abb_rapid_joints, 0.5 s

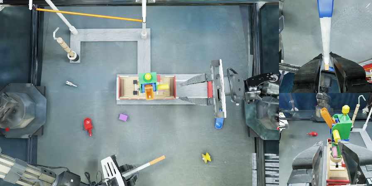R joints -24 -28 58 -59 -32 47, 53 -101 244, -7 98 -21, 100 8 3, 26. L joints -34 15 17 34 39 95, -202 31 79, 9 -51 -86, 90 41 -16, 9. Camera -3 4 857, 8 2 -100, 1 -100 -2
T_ROB_R: MoveAbsJ [-24.2,-28.2,58.2,-58.6,-31.6,46.9], vmax, fine, tool0;
T_ROB_R: g_MoveTo 26.5;
T_ROB_L: MoveAbsJ [-34.4,15.3,16.9,33.9,39.0,94.6], vmax, fine, tool0;
T_ROB_L: g_MoveTo 9.2;

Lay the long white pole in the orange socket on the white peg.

T_ROB_R: g_MoveTo 26.4;
T_ROB_L: MoveAbsJ [-26.6,4.1,13.7,25.0,42.3,68.7], vmax, fine, tool0;
T_ROB_L: g_MoveTo 0.0;
